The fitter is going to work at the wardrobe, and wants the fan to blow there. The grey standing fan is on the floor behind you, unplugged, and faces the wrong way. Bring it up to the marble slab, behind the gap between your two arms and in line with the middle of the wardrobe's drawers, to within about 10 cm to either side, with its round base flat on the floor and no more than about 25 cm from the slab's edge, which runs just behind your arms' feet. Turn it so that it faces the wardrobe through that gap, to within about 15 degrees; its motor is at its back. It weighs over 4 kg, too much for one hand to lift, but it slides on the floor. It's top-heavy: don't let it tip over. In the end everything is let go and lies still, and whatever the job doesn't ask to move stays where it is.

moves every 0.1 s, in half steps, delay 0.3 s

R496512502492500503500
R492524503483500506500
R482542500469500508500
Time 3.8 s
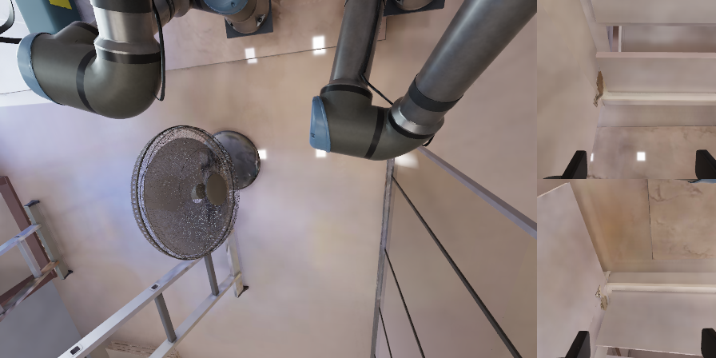C615 R537630353515587547401517500088 L411631398495588547599499511087

R476550497463502508500
R460566481451502506500
R451576468447504506500
R440582443443502505500
R436580430443504505500
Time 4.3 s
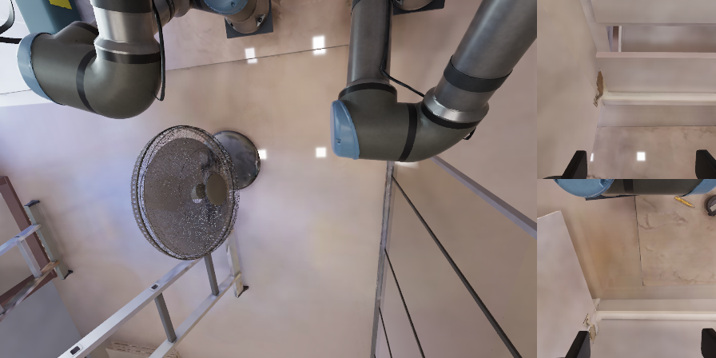C615 R533639352511596525401511498088 L411631398495588547599499511087

R430578413441504505500
R428578409441506505500
R435572402443504505500
R439566400443502503500
R450554397441500501500
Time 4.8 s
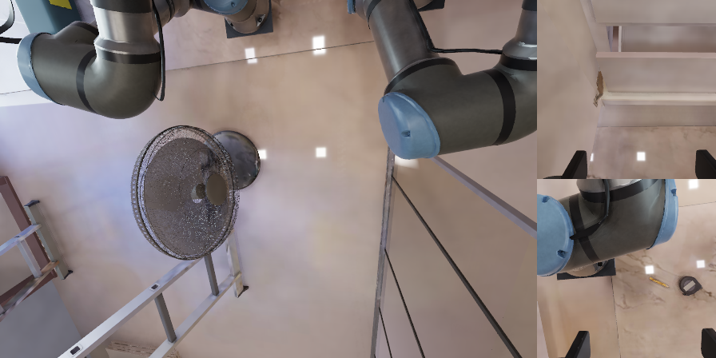C615 R517658336506597478400506497088 L411631398495588547599499511087

R456548394442498499500
R466536393442498497500
R468532394442498497500
R472524396442500497500
R472520398442500497500
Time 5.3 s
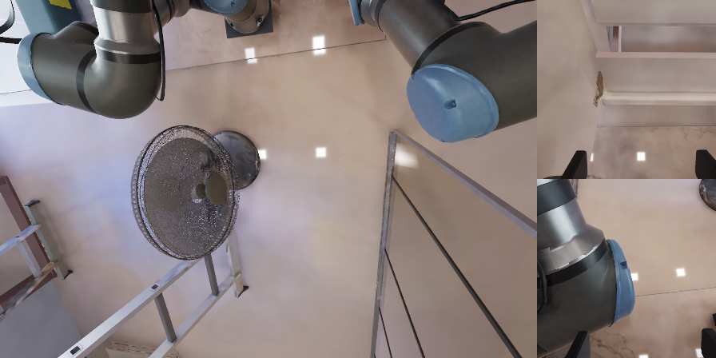C615 R506670312505577437400503495088 L411631398495588547599499511087

R469516402442502499500
R463518403442504499500
R451526404443510501500
R439532402443514503500
R423552400451520504500
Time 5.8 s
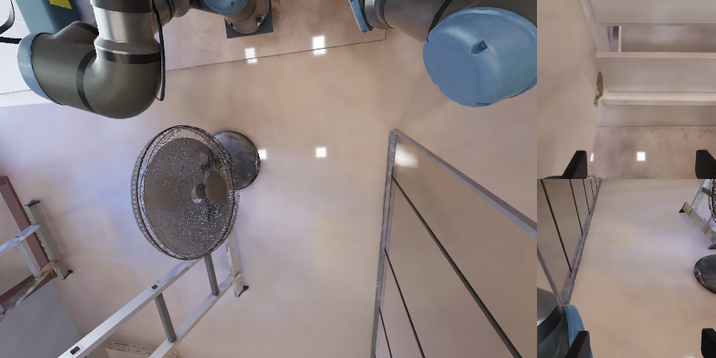C615 R499675288505540409400502495088 L411631398495588547599499511087

R413566397457524505500
R409580399471528503500
R409584403478532501500
R408588405488534501500
R408590405492534499500
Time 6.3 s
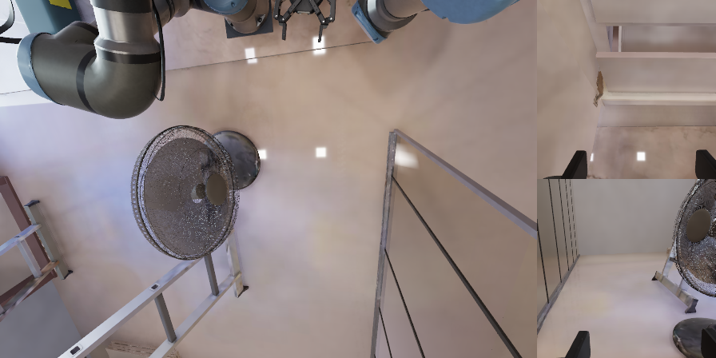C615 R481687265489504401401499511088 L411631398495588547599499511087

R406584405498534500500
R405580402498536500500
R405574398500538500500
R408572393500538498500
R412570389500538500500
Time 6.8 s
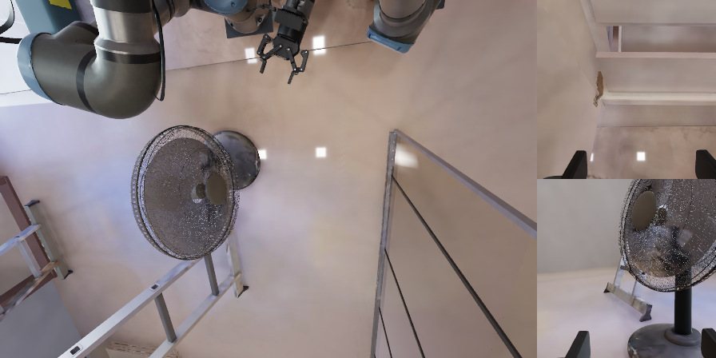C615 R459707243462498408408500538088 L411631398495588547599499511087

R417570384500538500500
R423570382500534500500
R425572381500530500500
R425576385500522500500
R421580386500518500500
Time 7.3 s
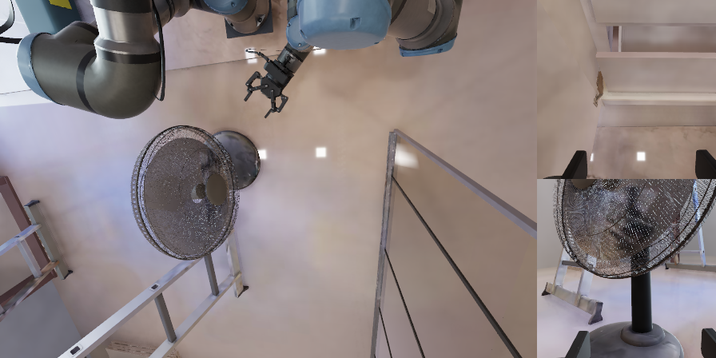C615 R438723217435498424424500565088 L411631398495588547599499511087

R414580395500510498500
R409582399500506500500
R417574416500504500500
R428568425
R448552446500504498500
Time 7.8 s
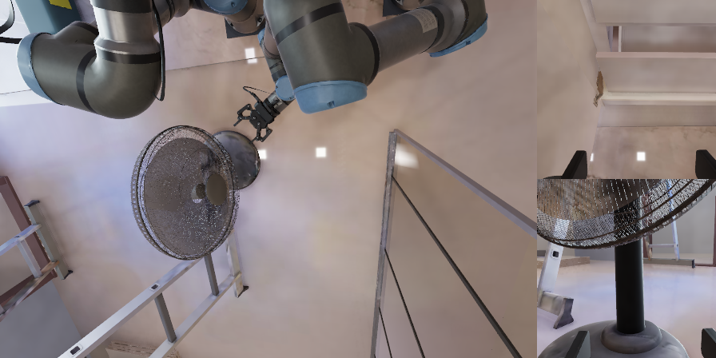C615 R419741191426498433433500574088 L411631398495588547599499511087

R461540457
R482522478
R493510491
hold
hold
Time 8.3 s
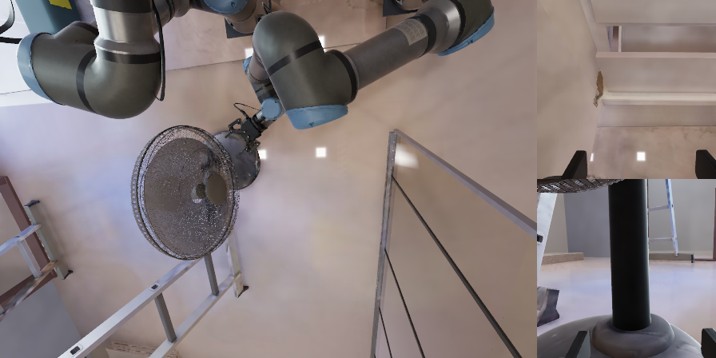C615 R407752179425498434434500575088 L411631398495588547599499511087

hold
R487500492500496500500
R472496483500490500500
R448490464500480500500
R437488452500476500500
R432490442500472500500
R437492438500472500500
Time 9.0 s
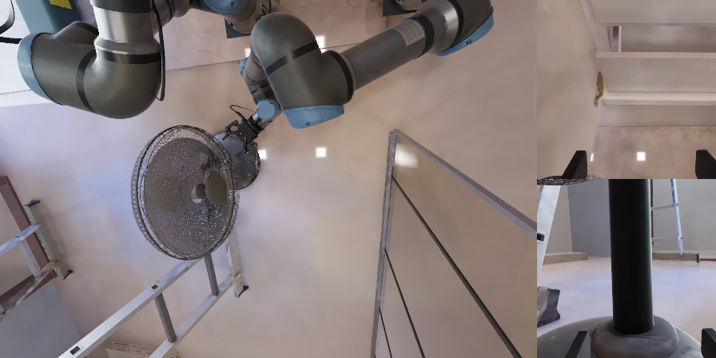C615 R402751176429498430430500571088 L411631398495588547599499511087

R441496435500472500500
R444500431500472500500
R457502439500476500500
R468502446500480500500
R482502462500486500487
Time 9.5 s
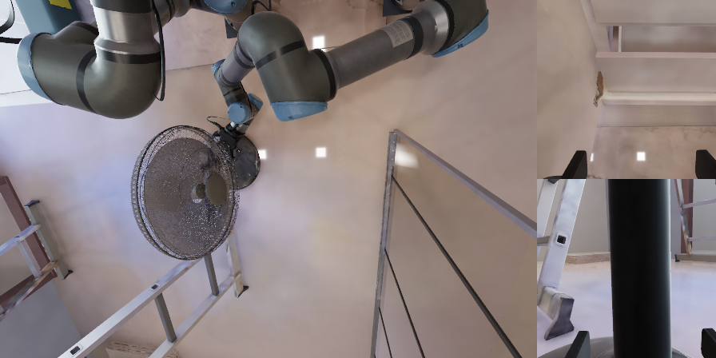C615 R388749161446498416416500554088 L411631398495588547599499511087

R488502468500488500487
R496502483500494500487
R499500494
hold
hold
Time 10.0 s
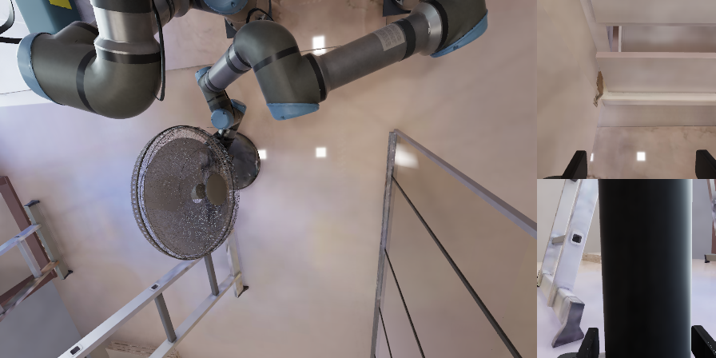C615 R383749152457498410410500543075 L411631398495588547599499511087

hold
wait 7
R504500496500500500492
R509500493500498500492
R516500488500496500492
R520498482
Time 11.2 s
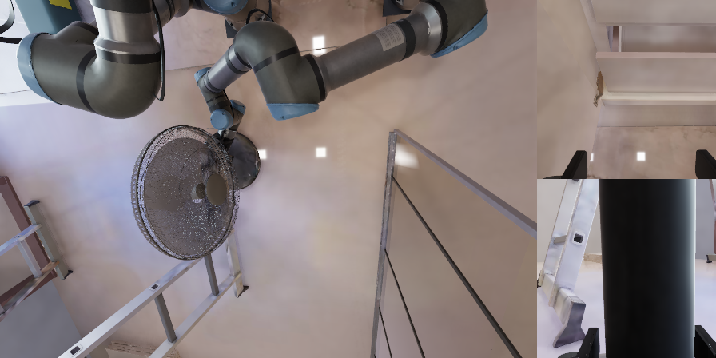C615 R383749152456498410410500544074 L411631398495588547599499511087

R527496477500494500500
R536496470500492500500
R540496464500490500500
R545498461500488500500
R551498458500488500500
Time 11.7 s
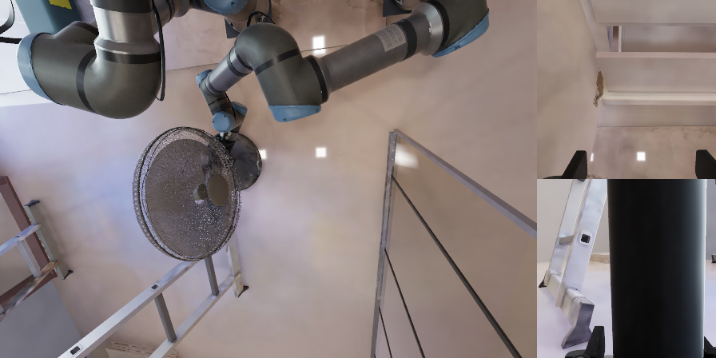C615 R387749148459498409409500541067 L411631398495588547599499511087

R551500460500486500500
R551500462500488500500
R551500462500486500500
R553502464500488498500
R555502462502486498500
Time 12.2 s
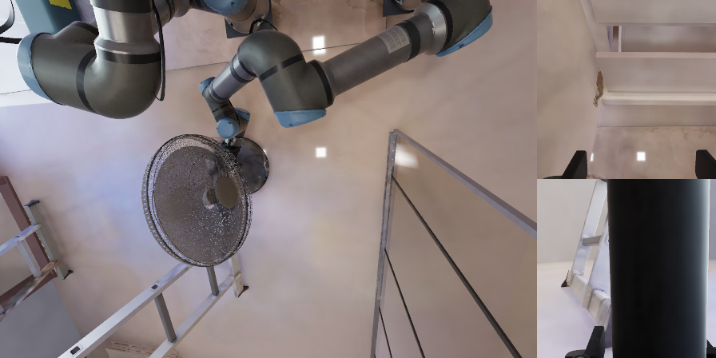C615 R397748140468497405405500532067 L411631398495588547599499511087

R554502466502486498500
R554500466500486500500
R556500468500486500500
R556500468500486500500
R549502474500488500500
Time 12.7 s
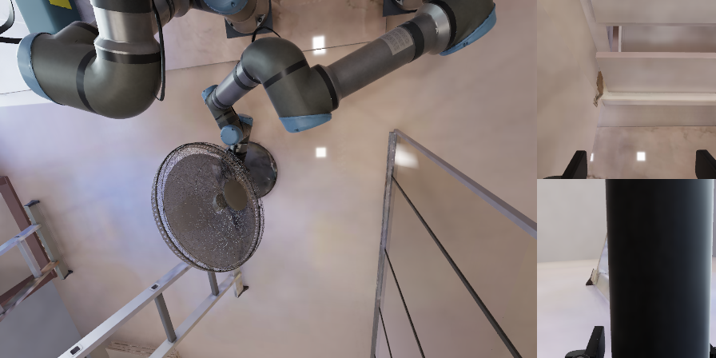C615 R408748133477498403403500523067 L411631398495588547599499511087

R543500477500490500500
R526502487500494500500
R515502494
R504502498
R504502498
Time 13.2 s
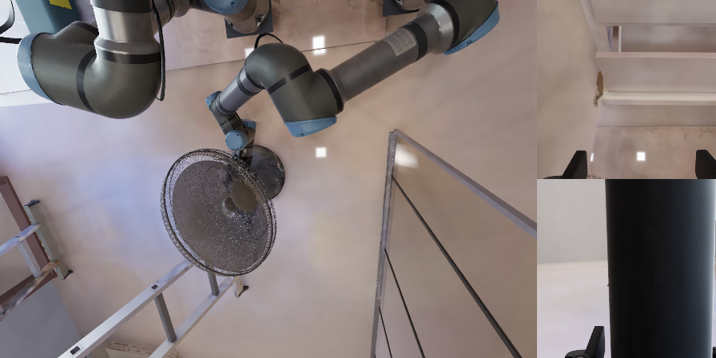C615 R417747127485498401401500515067 L411631398495588547599499511087

R504502498
R504502498
R504502498
R504502498
R504502498
R504502498
R504502498
R504502498
R504502498
R498502504500498500510
R493500509500498500510
R494500513500496500500
R502504514500496498490
R511504507500496498490
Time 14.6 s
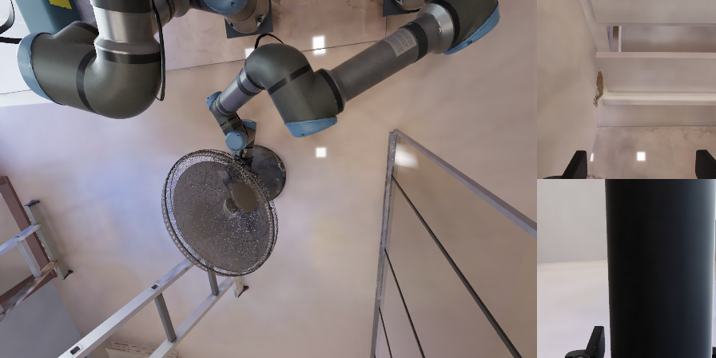C615 R417747128486498401401500514076 L411631398495588547599499511087

R514500504500498500490
R520498498
R526496499500496500500
R535496496500494500500
R541496497500492500500
